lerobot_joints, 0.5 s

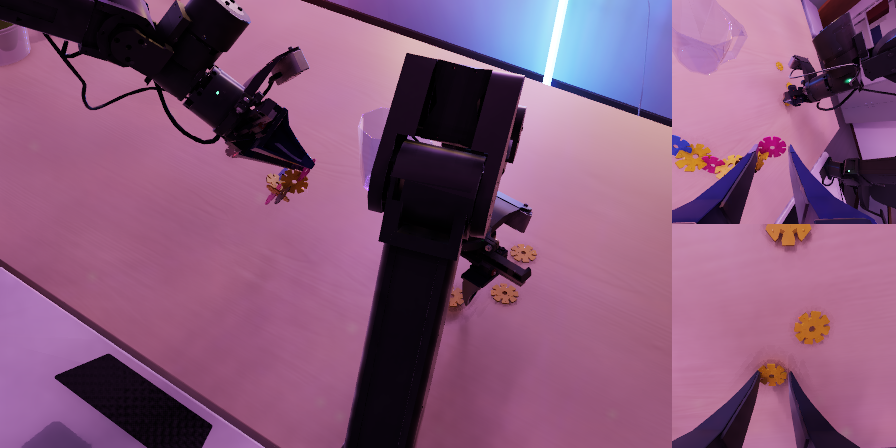R joints 18 114 82 -56 2 25, 349 -187 19, -1 0 -100, -14 -99 0, 31. L joints -35 86 59 -14 22 -32, 301 4 148, 32 -71 -62, -34 -70 63, 31. Camera -268 -476 707, 60 45 -66, 60 -80 0
{"right_j1.pos": 17.9, "right_j2.pos": 113.7, "right_j3.pos": 82.2, "right_j4.pos": -55.9, "right_j5.pos": 1.7, "right_j6.pos": 25.4, "right_grip.pos": 36, "left_j1.pos": -34.5, "left_j2.pos": 86.2, "left_j3.pos": 58.6, "left_j4.pos": -14.2, "left_j5.pos": 22.3, "left_j6.pos": -32.2, "left_grip.pos": 36}

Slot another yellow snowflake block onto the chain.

{"right_j1.pos": 19.1, "right_j2.pos": 101.6, "right_j3.pos": 79.9, "right_j4.pos": -52.7, "right_j5.pos": -11.1, "right_j6.pos": 29.1, "right_grip.pos": 0, "left_j1.pos": -34.5, "left_j2.pos": 86.2, "left_j3.pos": 58.6, "left_j4.pos": -14.2, "left_j5.pos": 22.3, "left_j6.pos": -32.2, "left_grip.pos": 0}
